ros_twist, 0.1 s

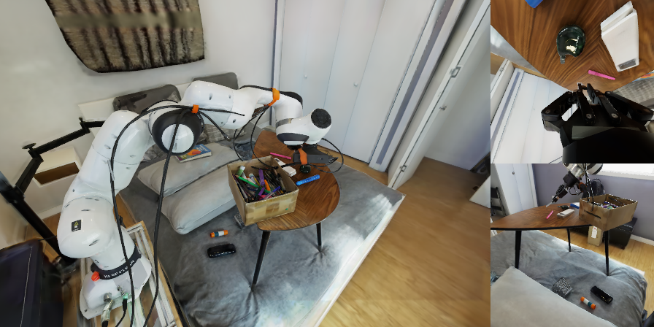R 820 -15 72, 42 52 -74, -78 63 -1, 14. Camera 135 -536 575, 47 66 -58, 81 -58 0

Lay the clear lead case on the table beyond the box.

twist: {linear: {x: -0.003, y: -0.004, z: -0.050}, angular: {x: 0.00, y: 0.00, z: 0.00}}
gripper: {position: 0.000}
